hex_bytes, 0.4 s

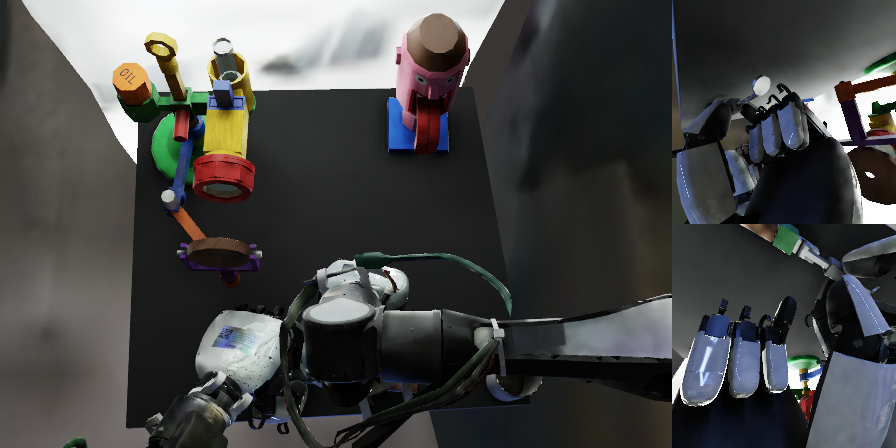R -4 783 154, -63 76 -18, -35 -47 -81, 39, tips 42 98 62, 44 35 68, 24 70 -1, 38 69 -17, 50 68 -32. L -40 826 138, 70 72 -6, 6 2 100, 11, tips 23 -86 73, 22 -46 75, 20 -72 15, 37 -71 4, 53 -69 -8. Camera 854, 0 93 37, 100 0 0

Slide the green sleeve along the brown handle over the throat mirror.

80080080080080080084E80080080080080080080080080080080080080080080080E80D80C7F57FF834FFF800800800800800800800800800800800800800800800
